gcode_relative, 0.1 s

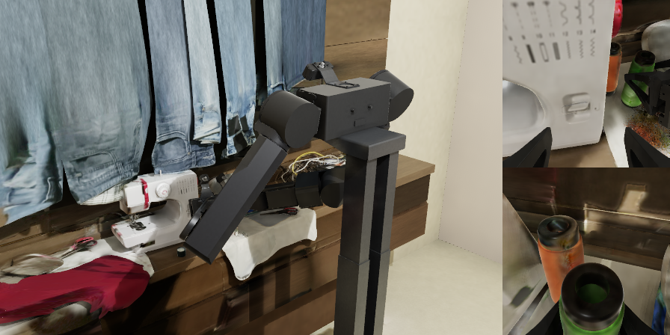R 552 61 75, 90 29 -33, 31 -95 2, 39. L 430 191 144, 91 -24 -35, -26 -97 0, 56. Camera -986 1161 906, 72 -61 -34, -64 -76 0

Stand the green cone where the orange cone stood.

T1 G91 G1 X0.1 Y0.1 Z0.5 A0.0 B0.0 C0.0 S27.4
T2 G91 G1 X0.0 Y0.0 Z0.0 A0.0 B0.0 C0.0 S57.6
